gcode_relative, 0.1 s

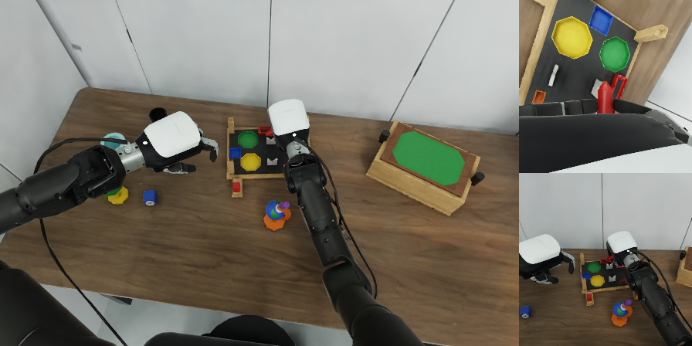R 583 18 89, 26 30 -92, 78 49 39, 16, tips -53 136 168, -51 168 164, -39 119 98, -57 126 97, -77 128 95. L 403 162 188, -3 -34 -94, 49 -82 28, 35, tips 57 126 171, 53 182 164, 41 124 102, 57 127 101, 77 129 98. Camera 37 -9 846, 48 6 -88, 13 -99 0

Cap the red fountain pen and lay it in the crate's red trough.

T1 G91 G1 X10.6 Y2.7 Z-4.0 A2.6 B6.7 C-3.7 S0.0
T2 G91 G1 X1.3 Y11.5 Z-6.4 A1.2 B-1.8 C2.4 S43.9
